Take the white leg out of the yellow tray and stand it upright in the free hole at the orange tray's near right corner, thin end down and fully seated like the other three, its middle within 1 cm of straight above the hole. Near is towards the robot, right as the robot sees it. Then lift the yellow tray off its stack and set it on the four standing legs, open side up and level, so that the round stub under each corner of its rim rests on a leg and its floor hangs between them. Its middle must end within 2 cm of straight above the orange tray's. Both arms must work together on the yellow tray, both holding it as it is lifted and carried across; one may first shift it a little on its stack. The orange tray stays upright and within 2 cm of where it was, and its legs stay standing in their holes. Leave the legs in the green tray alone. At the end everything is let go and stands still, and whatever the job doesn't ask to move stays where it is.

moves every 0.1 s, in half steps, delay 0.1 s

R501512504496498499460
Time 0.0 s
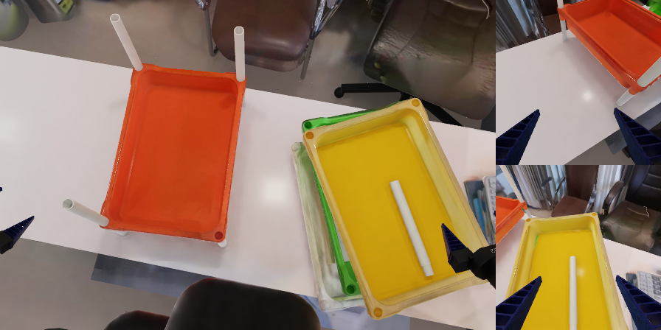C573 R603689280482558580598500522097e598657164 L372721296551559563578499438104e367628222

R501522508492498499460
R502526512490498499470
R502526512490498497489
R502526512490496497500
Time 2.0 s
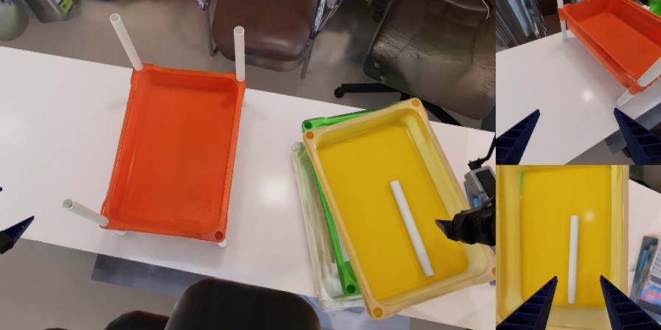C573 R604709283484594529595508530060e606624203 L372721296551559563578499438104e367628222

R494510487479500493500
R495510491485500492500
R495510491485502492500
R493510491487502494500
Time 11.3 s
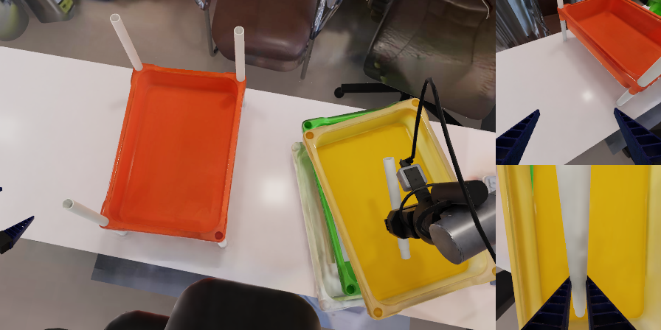C573 R579717285492595529596500527021e600613215 L372721296551559563578499438104e367628222

R482480505511498505490
R480482505511496505490
R479480505511494505490
R479478505511494506490
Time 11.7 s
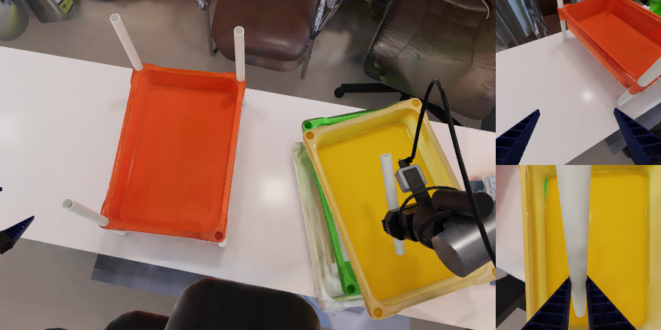C573 R576713287488592536596501529021e603616209 L372721296551559563578499438104e367628222

R477478505511496506490
R477478507513496504490
R482484505508496503490
R482484505509494505490
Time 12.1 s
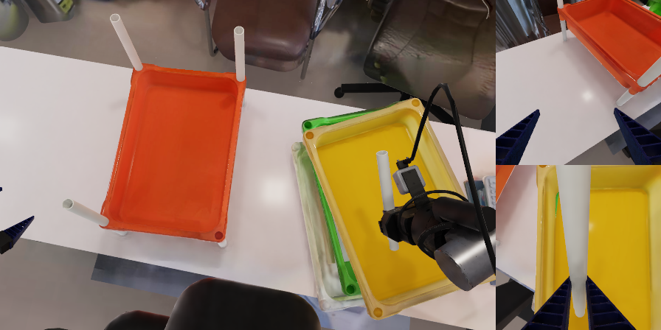C573 R572709288484589542595502532021e605621204 L372721296551559563578499438104e367628222

R479480507511492506490
R475478508511492506490
R475478506511494506490
R479480505511494506490
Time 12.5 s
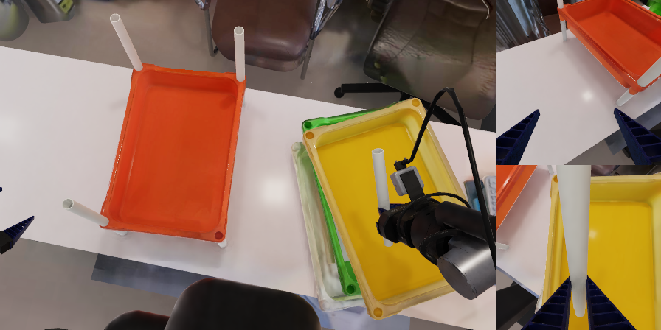C573 R568705289478585548593504536021e607626200 L372721296551559563578499438104e367628222

R477482505511492506490
R475482506511492506490
R473480506511492506490
R473480508511492506490
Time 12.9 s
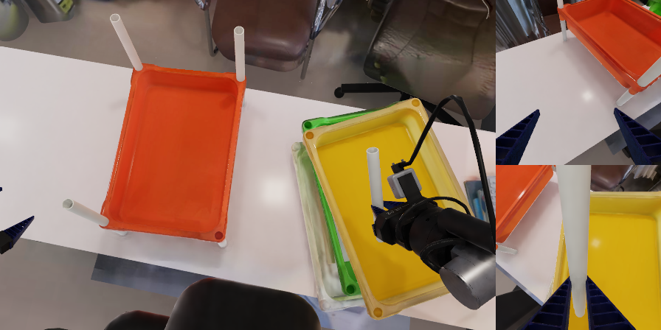C573 R564702290472580552591505541021e608631196 L372721296551559563578499438104e367628222

R473480508511492508490
R482486503507494505490
R480486503507494505490
R474484504509492507490
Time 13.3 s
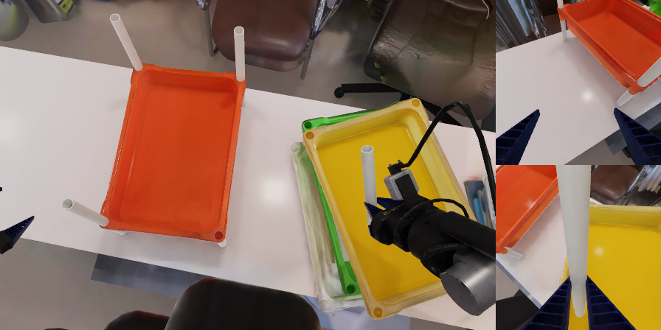C573 R560699291466576555589507546021e609634194 L372721296551559563578499438104e367628222

R470484504509492509490
R470484504509492509490
R470486504509490509490
R480490503507494505490
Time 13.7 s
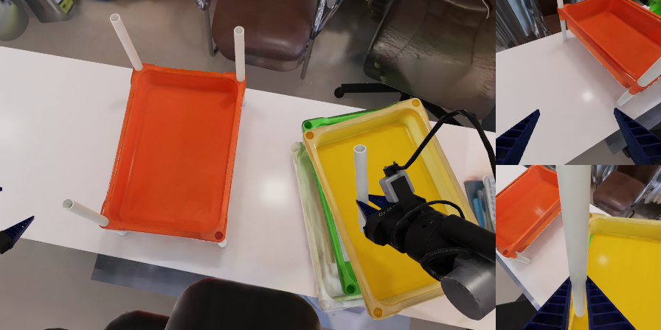C573 R554696291458570558585509552021e609637193 L372721296551559563578499438104e367628222

R480492501507496505490
R472488502509492507490
R470490500509490509490
R470488502507490509490
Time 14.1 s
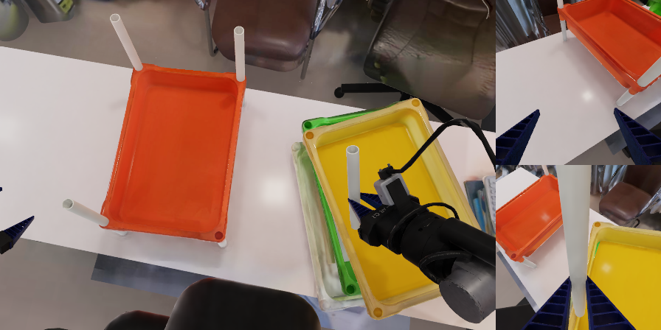C573 R550695292452565559582509556021e609638193 L372721296551559563578499438104e367628222

R468490501507490509490
R480492503507494505490
R478494499505494505490
R470492500507492507490
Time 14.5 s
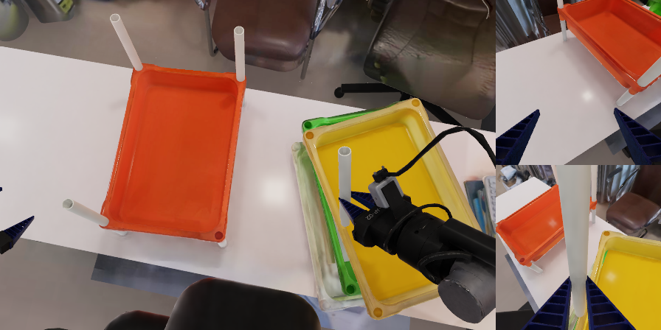C573 R544693292446559559578511561021e610640193 L372721296551559563578499438104e367628222

R467494499507492507490
R467494499507490507490
R467494499507490509490
R474494500507494507490
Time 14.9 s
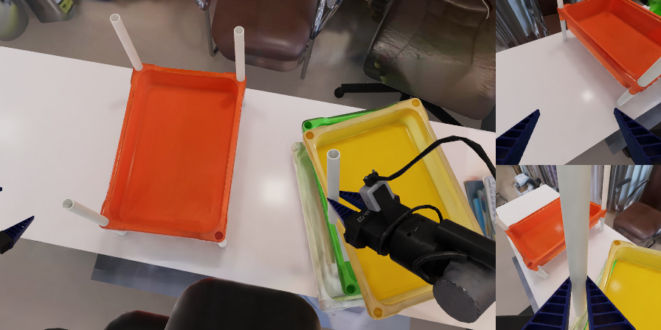C573 R538692292439554558574511566021e610641194 L372721296551559563578499438104e367628222

R474496500505494507490
R469496498507492507490
R469498498507492507490
R467498497507490507490
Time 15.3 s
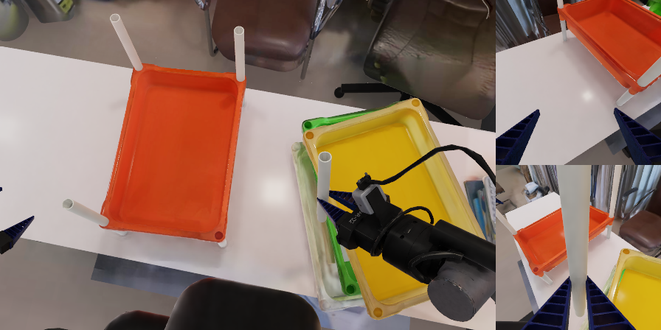C573 R533692292435549558570512570021e610644195 L372721296551559563578499438103e367628222

R467496497505490507490
R475496498503494506490
R477498497505496503490
R471500496507494505490
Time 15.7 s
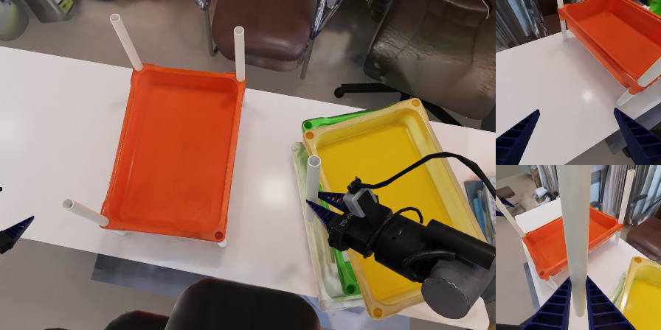C573 R528692291430545556567512574021e610648196 L372721296551559563578499438104e367628222

R467500495505492505490
R467500497505492505490
R467500495507492507490
R469500494505492505490
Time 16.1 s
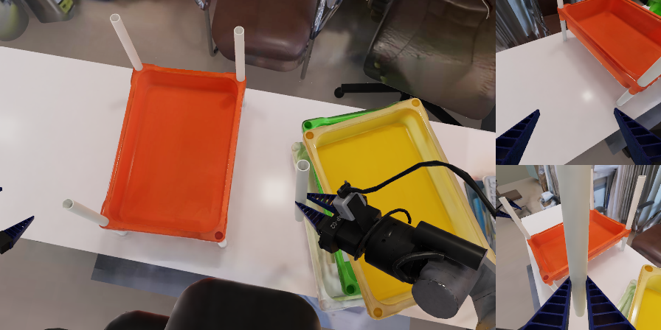C573 R522693290426540554562511577021e610653198 L372721296551559563578499438104e367628222

R469500494505492505490
R467502495505492505490
R469504492505494503490
R469502494505494503490
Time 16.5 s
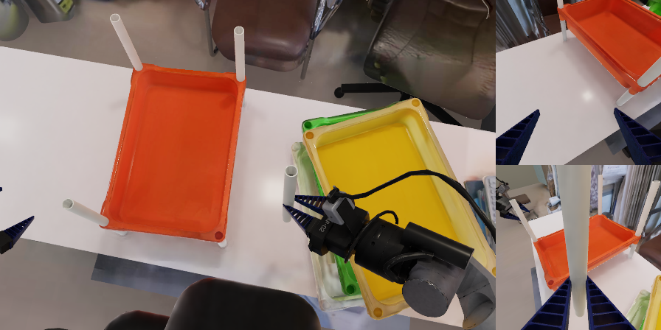C573 R516694289422536551558511581021e609660200 L372721296551559563578499438104e367628222

R467502493505492505490
R467504493505492505490
R473504494505494503490
R473504494505494503490
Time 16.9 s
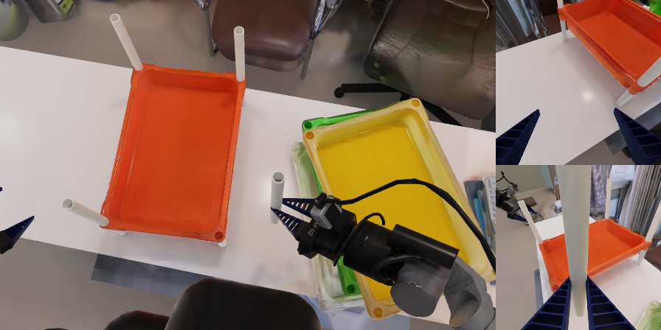C573 R511695288419532549555510583021e608664202 L372721296551559563578499438104e367628222

R469504494505494503490
R469504492505494503490
R469502492505494503490
R469504492504494501490
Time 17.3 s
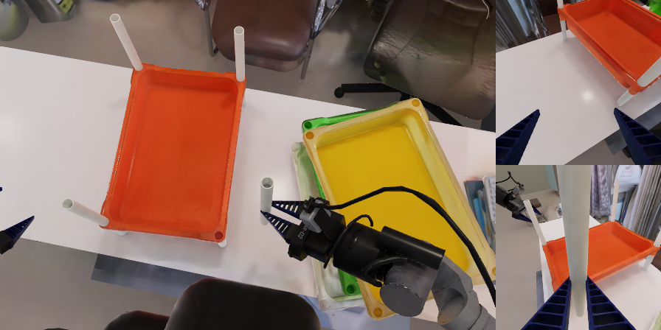C573 R505696287417530547551509585021e607669204 L372721296551559563578499438103e367628222

R469504492505494503490
R468504490505492503490
R475502494504494501490
R477504495
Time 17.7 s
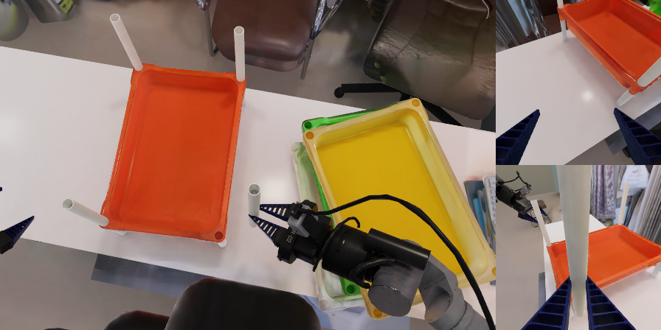C573 R500698286415528544548507588021e605674206 L372721296551559563578499438103e367628222

R473506492502496502490
R468504488505494503490
R470506490504494501490
R470506490504494501490
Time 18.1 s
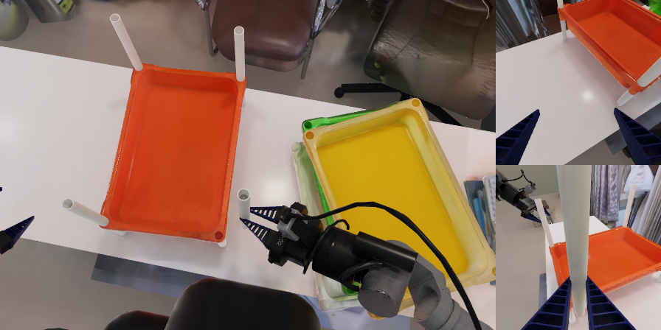C573 R495699284413526543546505589021e603678208 L372721296551559563578499438103e367628222

R471506492504494501490
R471508492504494501490
R471508492504494501490
R473508492
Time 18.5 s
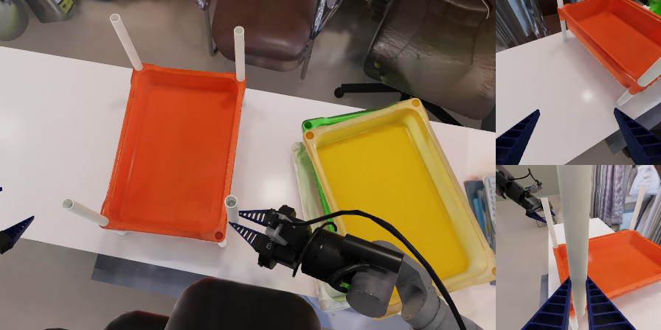C573 R489701283412524540542503591021e600683209 L372721296551559563578499438103e367628222

R475506494502496500490
R477504491504496499490
R479504493504496501490
R480504491
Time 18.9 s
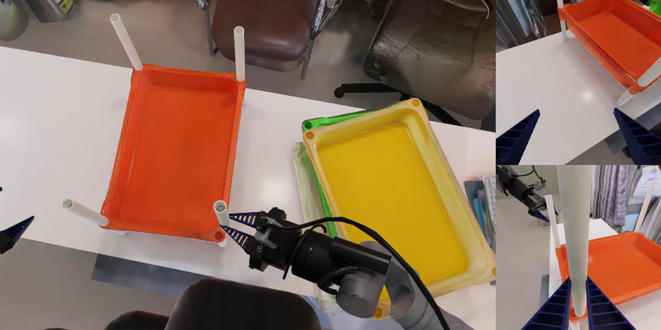C573 R485703281411523539540501592021e598686211 L372721296551559563578499438103e367628222

R483504494500496500490
R485504494
R485502496502498500490
R485502496
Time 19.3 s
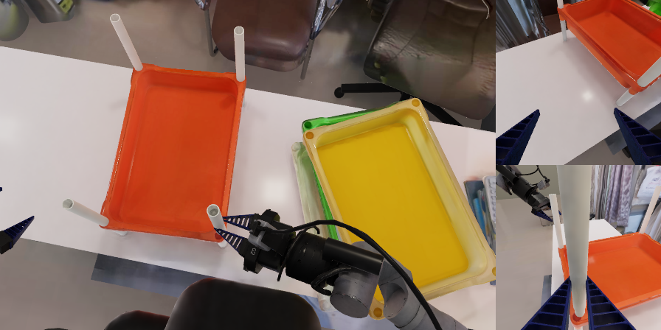C573 R482704281410524538539500592021e596689211 L372721296551559563578499438103e367628222

R487502494502498502490
R491502495
R496504499
R498506498
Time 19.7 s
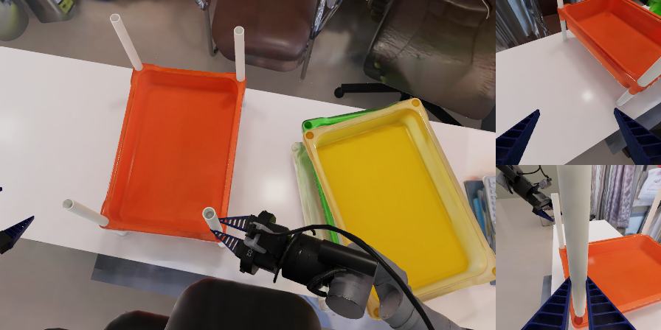C573 R481705280410523537538500592021e595690211 L372721296551559563578499438103e367628222

R498508498
R498508498
R496508499
R496508499
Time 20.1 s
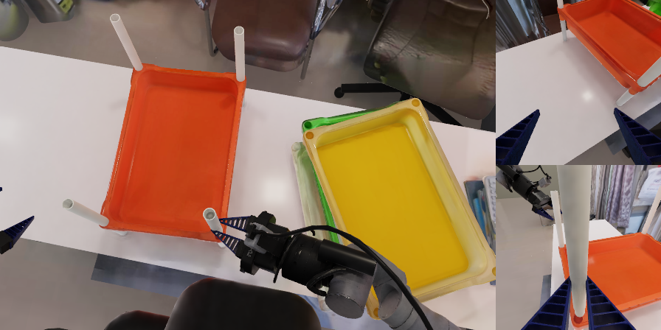C573 R481707280410523537538500592021e595690211 L372721296551559563578499438103e367628222

R498508498
R498508498
R498510498
R498506498
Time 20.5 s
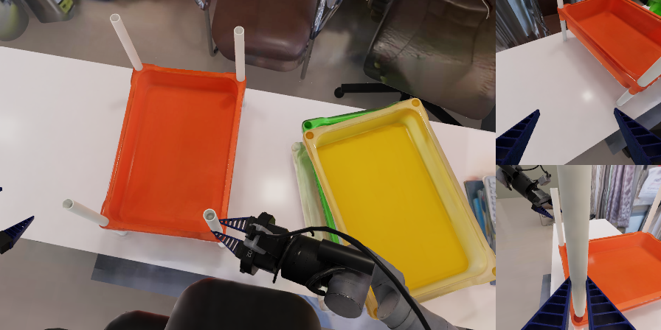C573 R481709280410523537538500592021e595691210 L372721296551559563578499438103e367628222

hold
hold
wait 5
R500508498500500500509
R499516496
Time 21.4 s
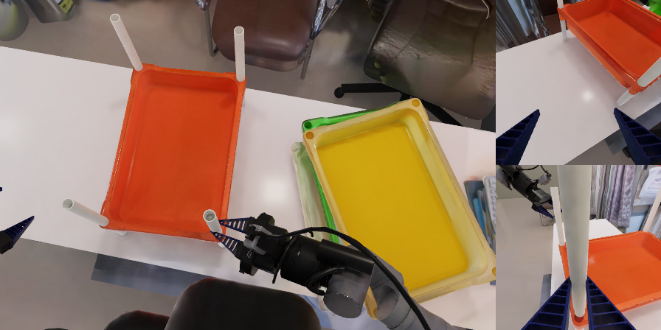C573 R481709280410523537538500593021e594691210 L372721296551559563578499438103e367628222

R500512498
R500512500
R500514500
R500516500
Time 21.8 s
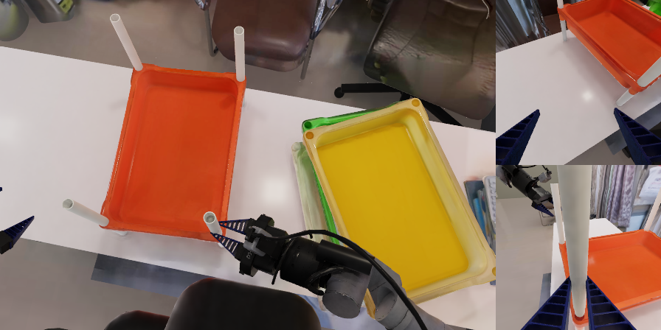C573 R481712280410523537538500593021e594691209 L372721296551559563578499438103e367628222

R500514500
R500514500
R500512500
R500510500
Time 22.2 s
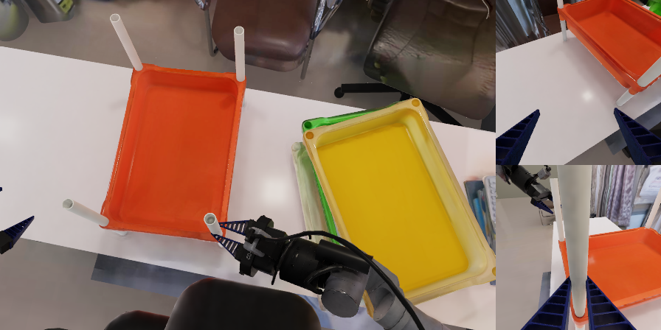C573 R481715280410523537538500593021e594692209 L372721296551559563578499438103e367628222

R500508500
R500510500
R500510500
R502510500
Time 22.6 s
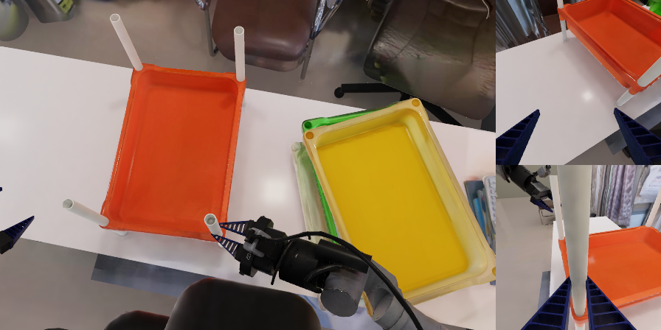C573 R481717279410523537538500593021e593692209 L372721296551559563578499438103e367628222

R502510500
R500510500
R500510500
R500508500
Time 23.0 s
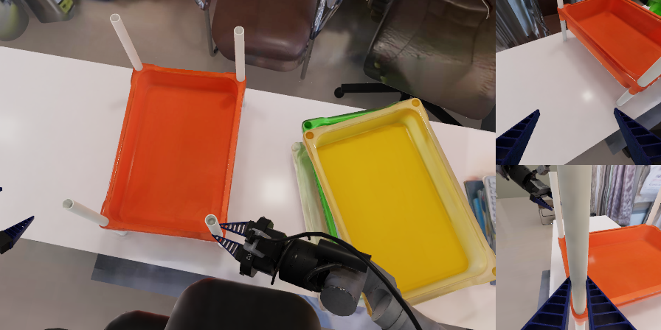C573 R481718279410523537538500593021e593693208 L372721296551559563578499438103e367628222

R500510500
R500510500
R500510500
R500506500
